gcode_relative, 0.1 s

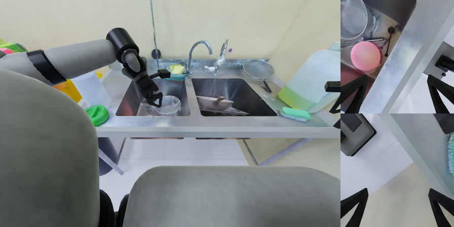R 326 -544 172, 7 8 -99, 77 -64 0, 89. L 459 134 149, 16 -29 -94, -87 -49 0, 89. Base. Camera 64 61 463, 70 0 -72, 0 -100 0

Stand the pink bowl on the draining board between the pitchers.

T2 G91 G1 X0.0 Y0.0 Z0.0 A0.0 B0.0 C0.0 S89.0
M100 (base) 4.8 1.0 0.0
